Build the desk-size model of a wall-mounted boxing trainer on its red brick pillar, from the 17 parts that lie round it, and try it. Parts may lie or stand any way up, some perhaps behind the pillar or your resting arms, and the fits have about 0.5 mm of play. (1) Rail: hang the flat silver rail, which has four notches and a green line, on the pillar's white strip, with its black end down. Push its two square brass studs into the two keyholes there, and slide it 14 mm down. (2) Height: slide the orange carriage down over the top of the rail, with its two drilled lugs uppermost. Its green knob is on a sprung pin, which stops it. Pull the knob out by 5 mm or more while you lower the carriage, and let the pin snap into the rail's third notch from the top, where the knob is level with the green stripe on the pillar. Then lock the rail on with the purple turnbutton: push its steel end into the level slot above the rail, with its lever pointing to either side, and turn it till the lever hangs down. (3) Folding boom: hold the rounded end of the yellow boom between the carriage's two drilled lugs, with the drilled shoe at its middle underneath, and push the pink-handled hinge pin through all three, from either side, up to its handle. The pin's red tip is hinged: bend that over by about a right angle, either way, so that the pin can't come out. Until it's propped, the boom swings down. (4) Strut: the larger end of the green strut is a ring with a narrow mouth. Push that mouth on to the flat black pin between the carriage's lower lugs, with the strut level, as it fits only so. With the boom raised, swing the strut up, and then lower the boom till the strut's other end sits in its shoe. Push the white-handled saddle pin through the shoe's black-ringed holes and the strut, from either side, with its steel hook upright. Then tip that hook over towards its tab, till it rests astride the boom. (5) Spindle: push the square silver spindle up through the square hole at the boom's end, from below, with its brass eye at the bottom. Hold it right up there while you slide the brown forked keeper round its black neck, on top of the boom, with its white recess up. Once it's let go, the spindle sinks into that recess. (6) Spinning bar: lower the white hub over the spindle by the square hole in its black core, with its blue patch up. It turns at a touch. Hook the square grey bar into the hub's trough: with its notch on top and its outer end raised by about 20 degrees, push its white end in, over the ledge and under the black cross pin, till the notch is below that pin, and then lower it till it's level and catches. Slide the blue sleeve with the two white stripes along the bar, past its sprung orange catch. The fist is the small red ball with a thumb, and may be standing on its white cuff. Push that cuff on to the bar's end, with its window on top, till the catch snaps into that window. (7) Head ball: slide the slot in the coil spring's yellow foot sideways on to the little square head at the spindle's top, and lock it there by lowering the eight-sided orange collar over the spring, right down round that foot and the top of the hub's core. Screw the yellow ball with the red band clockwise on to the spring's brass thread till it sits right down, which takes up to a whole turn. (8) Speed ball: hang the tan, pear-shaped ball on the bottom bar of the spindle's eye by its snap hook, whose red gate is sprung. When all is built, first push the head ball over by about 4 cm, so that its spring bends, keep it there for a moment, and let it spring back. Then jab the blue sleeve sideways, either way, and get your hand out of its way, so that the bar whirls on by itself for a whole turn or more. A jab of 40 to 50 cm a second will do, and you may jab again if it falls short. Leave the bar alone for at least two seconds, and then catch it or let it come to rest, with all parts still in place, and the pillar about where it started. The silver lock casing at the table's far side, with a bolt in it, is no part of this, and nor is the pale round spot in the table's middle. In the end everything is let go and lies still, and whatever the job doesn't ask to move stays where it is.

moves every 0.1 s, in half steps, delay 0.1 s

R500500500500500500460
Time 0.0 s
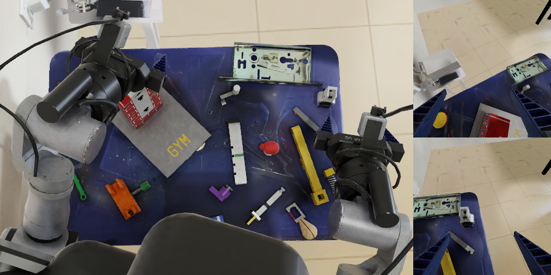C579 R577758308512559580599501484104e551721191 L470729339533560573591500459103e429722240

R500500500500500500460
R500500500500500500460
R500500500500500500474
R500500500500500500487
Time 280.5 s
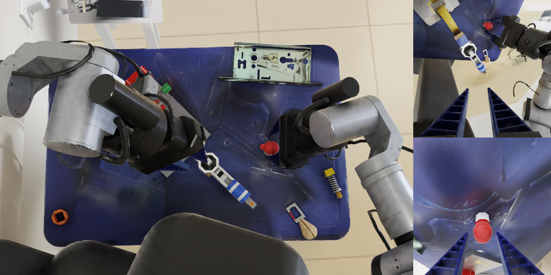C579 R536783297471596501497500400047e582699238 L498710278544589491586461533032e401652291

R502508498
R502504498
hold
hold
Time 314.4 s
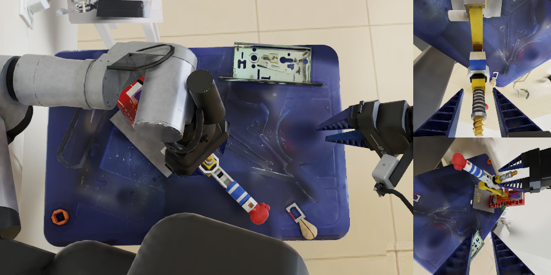C579 R550720292423564497441431542032e606675225 L503733281518597483571500571049e424673297

L478438519500504498500
L458462524503512495500
L441496522503522493500
L440510514501520496500
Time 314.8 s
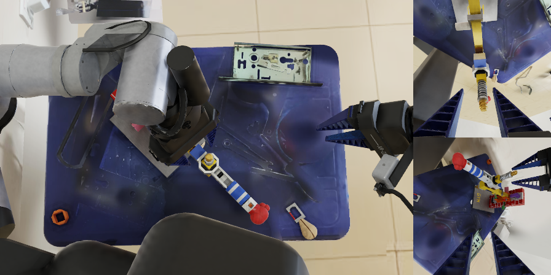C579 R550720292423564497441431542032e606675225 L496725285519597482576498565049e418668297

L443516503501520496500
L439524491500524498500
L438528488498522498500
L443530482498520498500
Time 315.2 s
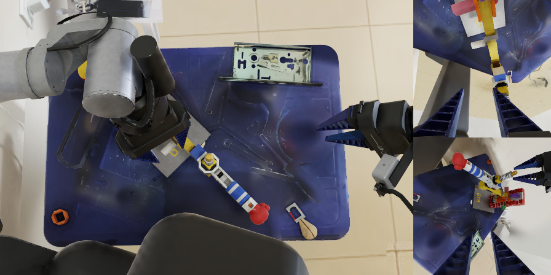C579 R550720292423564497441431542032e606675225 L483729285517596479586496550049e406668292

L443534476498520500500
L445536474498520500500
L465522483500512500500
L466524479498512500500
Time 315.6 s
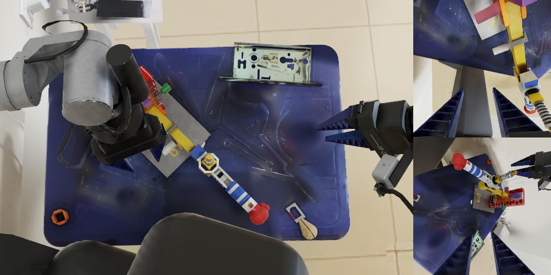C579 R550720292423564497441431542032e606675225 L472735281514596475593496537049e398668287

L455532473498518498500
L445540467496520501500
L468524478498512502500
L468524478497510503500
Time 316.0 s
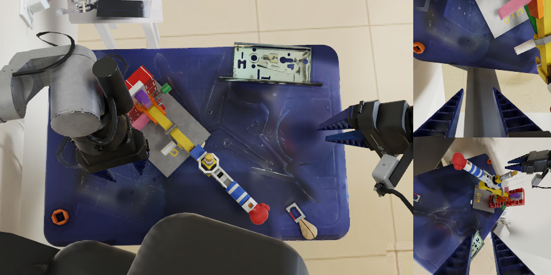C579 R550720292423564497441431542032e606675225 L464742276511595472597496525049e393668282

L455534473496518501500
L445542467494520501500
L468526478496510501500
L469526480497510503500
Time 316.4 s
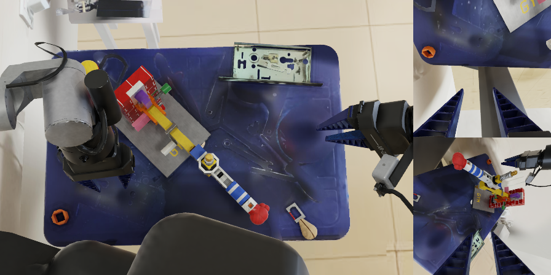C579 R550720292423564497441431542032e606675225 L455748271507595468599497514049e389669279

L456536477497520503500
L446542471493522504500
L467526483494510501500
L466528487495510503500
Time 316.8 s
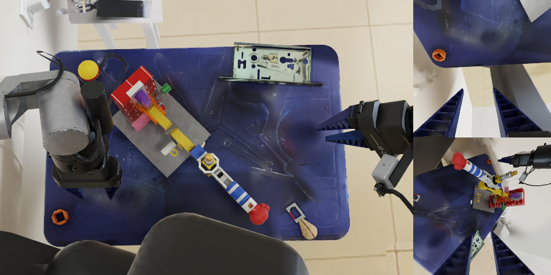C579 R550720292423564497441431542032e606675225 L447755267502594465600498501049e387670276

L453538484495520503500
L446544478493522504500
L470526486494510501500
L470528493494512501500
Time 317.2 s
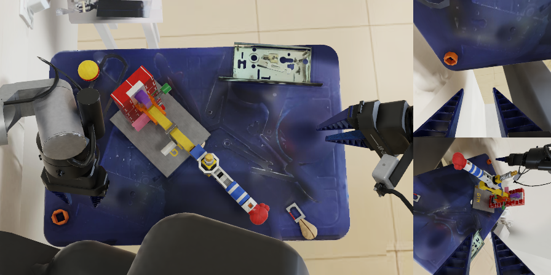C579 R550720292423564497441431542032e606675225 L438762264495592461599500488049e387672275

L458540495492520502500
L451542493491518504500
L470526496495510503500
L476520501495508503500
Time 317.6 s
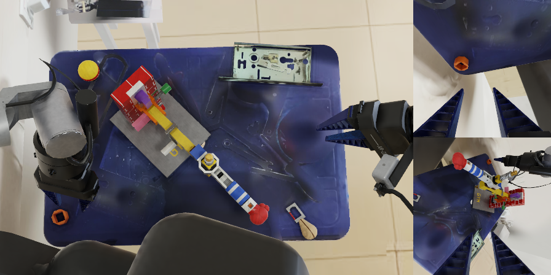C579 R550720292423564497441431542032e606675225 L431769263490590458597500476049e387675274

L476522503494512501500
L477520505497510503500e505520495
L482516504496506501500e503518493
L486514503496504501500
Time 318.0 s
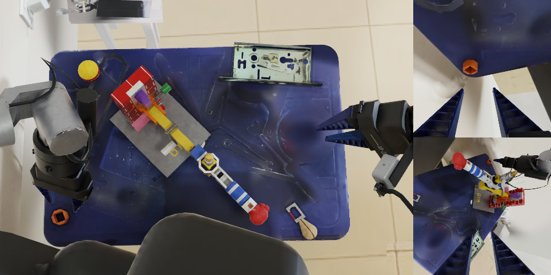C579 R550720292423564497441431542032e606675225 L426773264485588455595500469049e388678274

L486510503498504502500
L490508502498504500500
L492508502498504500500
L492508502
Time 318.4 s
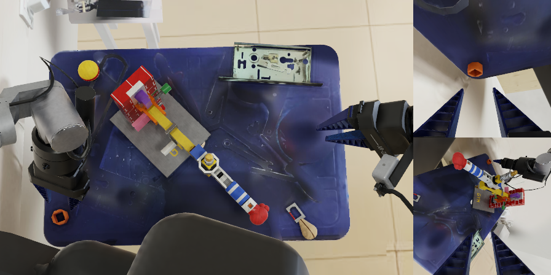C579 R550720292423564497441431542032e606675225 L423775264483587454594500466049e389680273

L492508502498504500500
L492508502
L496504501
hold
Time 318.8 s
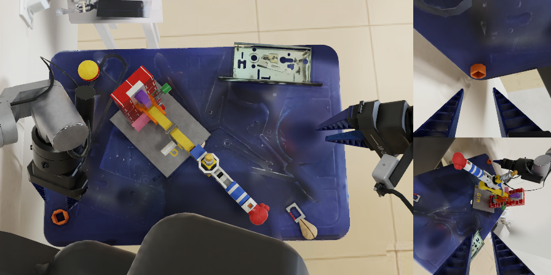C579 R550720292423564497441431542032e606675225 L422776265482587453593500464049e390681273

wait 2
L498514492500502500500
L495528487
L493532479500502500500
L494530481
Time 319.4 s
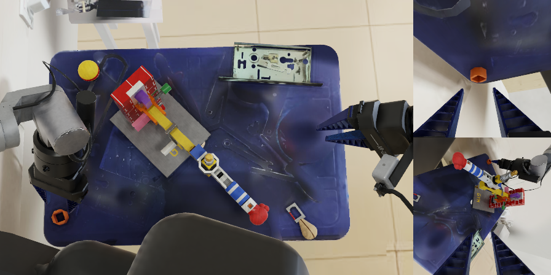C579 R550720292423564497441431542032e606675225 L421780263482587454593500463049e390682273

L496524482498502500500
L495520489
L499512494
L498510492
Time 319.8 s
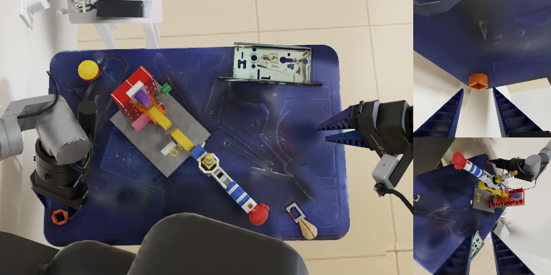C579 R550720292423564497441431542032e606675225 L420785261481587454593500462049e390685272

L498510492
L496510493
L497510495
L498510492
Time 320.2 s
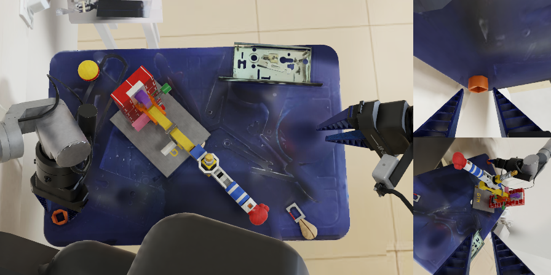C579 R550720292423564497441431542032e606675225 L420787260481587454593500462049e391686271

L498510492
L499508496
L500504498
hold
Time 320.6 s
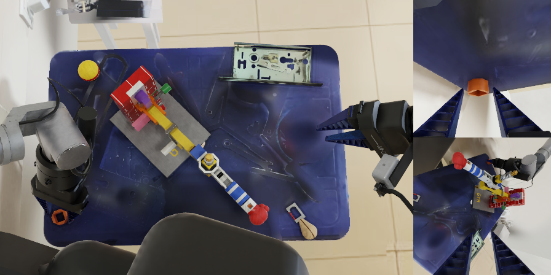C579 R550720292423564497441431542032e606675225 L420789259481587454593500462049e391687270

hold
hold
L500500498500500498460
L500500500500500500460
L498498500500500500466
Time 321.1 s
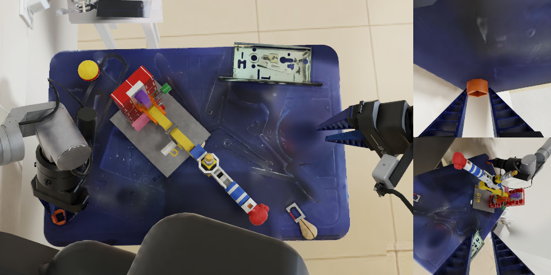C579 R550720292423564497441431542032e606675225 L420789258481587454593500462033e391687270

L500500502500500500469
L500500502500500500469
L500500500500500500469
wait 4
L500486500
L500472500
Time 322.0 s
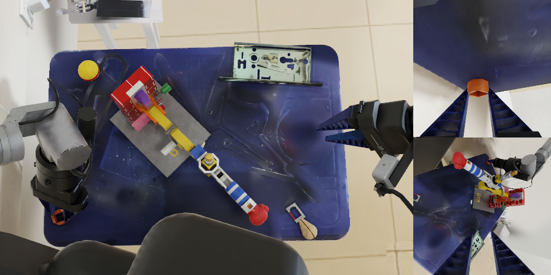C579 R550720292423564497441431542032e606675225 L420788258481587454593500462032e390686270

L510448506502492500490
L523430509502486500490
L538426516503476497490
L552430519503468497490
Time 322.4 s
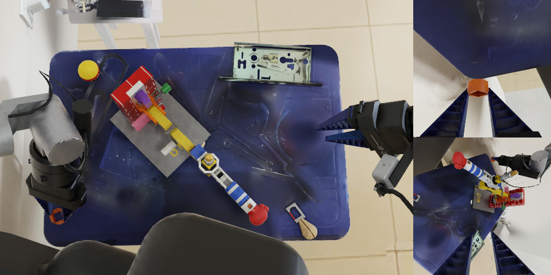C579 R550720292423564497441431542032e606675225 L423777259485587452596500471032e387680271

L552436521503466497490
L552438521502464498490
L552442521502464498490
L552444521504464499490
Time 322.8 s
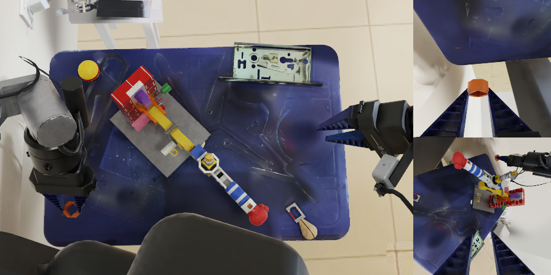C579 R550720292423564497441431542032e606675225 L434763262500587451600499497032e385673272

L550446519502464500490e490482494
L550448519502466498490e490484494
L549452517502464498490
L549454517500464498490
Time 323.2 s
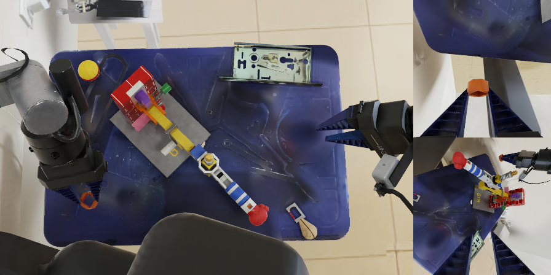C579 R550720292423564497441431542032e606675225 L445751266514587453597498525032e383668271

L549454517500464498490
L552454519502464498490
L552454519500464498490
L549456517500464498490
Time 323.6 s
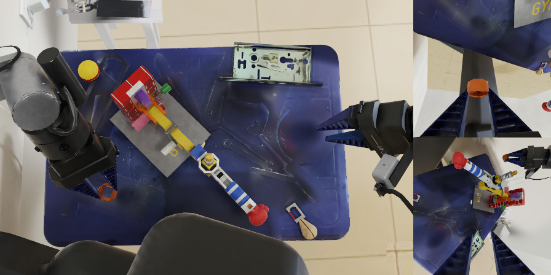C579 R550720292423564497441431542032e606675225 L456742269527587458586498551032e382663271

L550458519500466498490
L551456517500466498490
L553456519500464498490
L553456517499464496490
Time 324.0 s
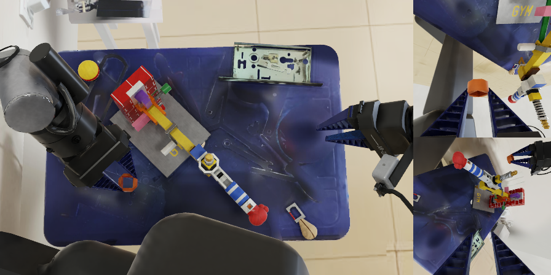C579 R550720292423564497441431542032e606675225 L467732273539586466568498573032e381659271

L555458516499466496490
L555458516500466498490e504500507
L557458516499466496490
L561458515499466496490
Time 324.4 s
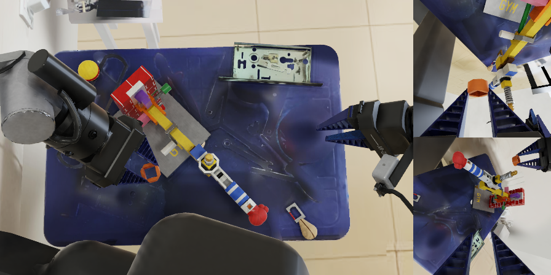C579 R550720292423564497441431542032e606675225 L479724276548585477545499589032e382657272

L563460514499466496490
L564460512501466496490
L556468510499472496490
L544476504501482496490
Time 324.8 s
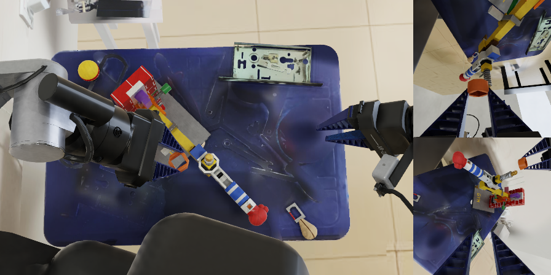C579 R550720292423564497441431542032e606675225 L492716280554583490519499598032e386658277

L532484505500484498490
L527486502500488498490
L517490502502492500490
L515500501500494500490
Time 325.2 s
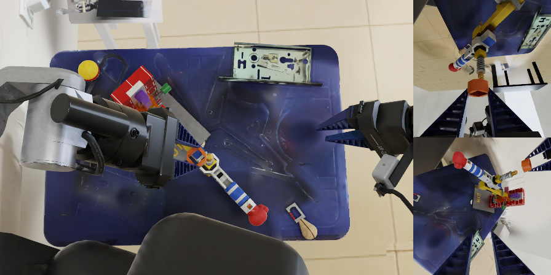C579 R550720292423564497441431542032e606675225 L498712281556583496507499600032e390661282

L515506501
L511508502500496500490
L509506504500494500490
L510506500500494500490
